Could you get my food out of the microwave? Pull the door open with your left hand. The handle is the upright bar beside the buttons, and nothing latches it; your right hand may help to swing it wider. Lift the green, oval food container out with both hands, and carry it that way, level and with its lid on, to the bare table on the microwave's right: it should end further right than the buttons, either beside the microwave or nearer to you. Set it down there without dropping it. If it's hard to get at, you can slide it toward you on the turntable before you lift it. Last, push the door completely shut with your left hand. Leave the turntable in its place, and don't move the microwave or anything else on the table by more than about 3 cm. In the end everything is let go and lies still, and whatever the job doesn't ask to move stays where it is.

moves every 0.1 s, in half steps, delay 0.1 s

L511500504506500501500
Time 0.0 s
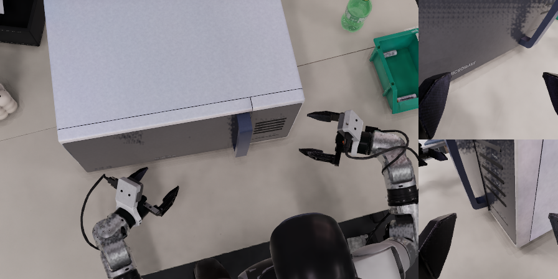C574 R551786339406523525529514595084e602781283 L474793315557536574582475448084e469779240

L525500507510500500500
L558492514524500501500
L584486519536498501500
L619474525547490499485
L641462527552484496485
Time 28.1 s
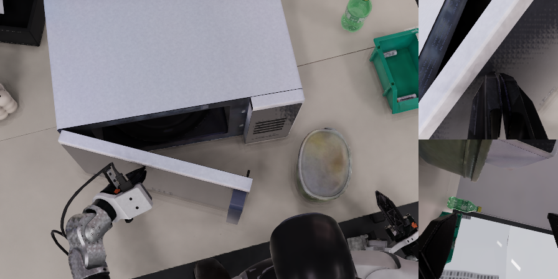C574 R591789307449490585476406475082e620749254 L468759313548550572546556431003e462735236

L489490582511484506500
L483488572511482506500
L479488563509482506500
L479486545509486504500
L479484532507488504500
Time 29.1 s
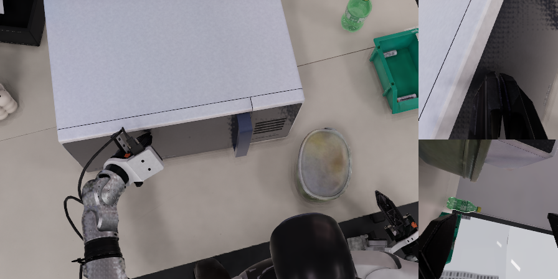C574 R590789307448490585476406475082e620749252 L469760330540549577550560437003e461734249

L486484509508496502500
L488486508508494502500
L488486508506494501500
L491484484506494501500
L496482460506494501500
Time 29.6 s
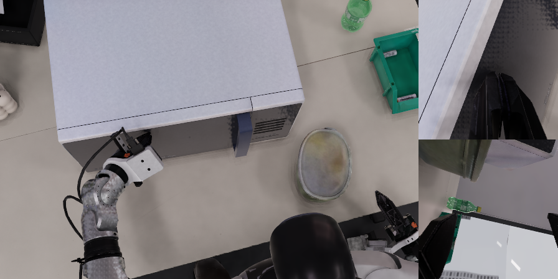C574 R590789307448490585476406475082e620749252 L469760330540549578550560437002e461734248

L507482434504498501527
L519488426502502502527
L515490446502502502526
L515496468502504502512
L508498489500504502506
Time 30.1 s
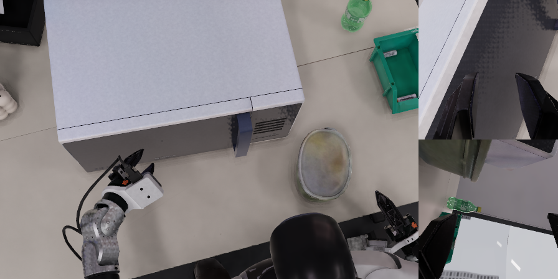C574 R590789307448490585476406475082e620749252 L469757317537546581552561441033e462735235

L501496496
L498496500
L496496501
L496496501
L496496501
L496498501
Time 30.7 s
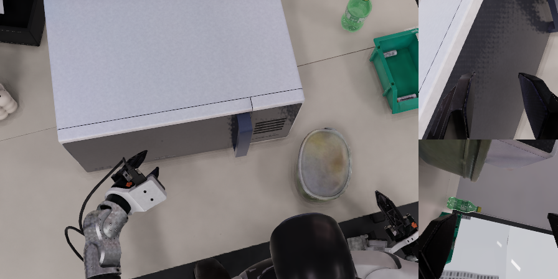C574 R590789307448490585476406475082e620749252 L471757316539547579551561439039e462735234

L496500501
hold
hold
hold
hold
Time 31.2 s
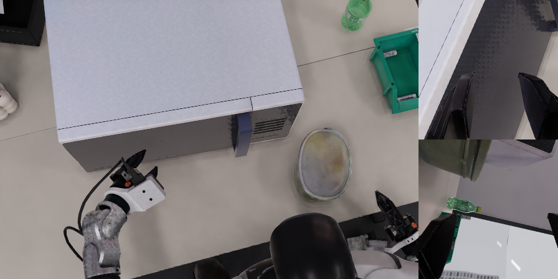C574 R590789307448490585476406475082e620749252 L470757316539546580551561440039e462735234

hold
hold
hold
hold
hold
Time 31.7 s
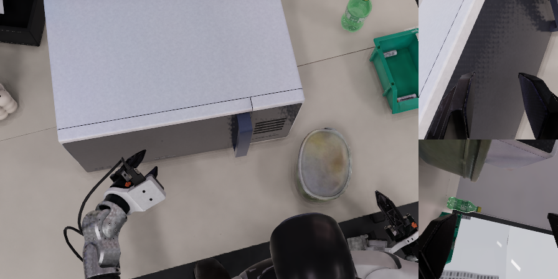C574 R590789307448490585476406475082e620749252 L470757316539546580551561440039e462735234

hold
hold
hold
hold
hold
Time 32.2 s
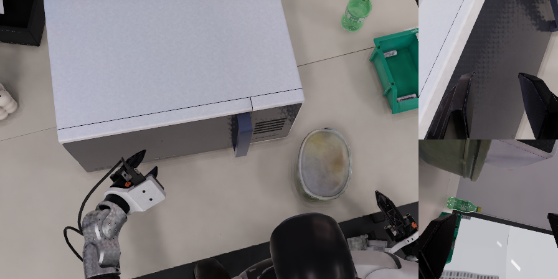C574 R590789307448490585476406475082e620749252 L470757316539546580551561440039e462735234

done
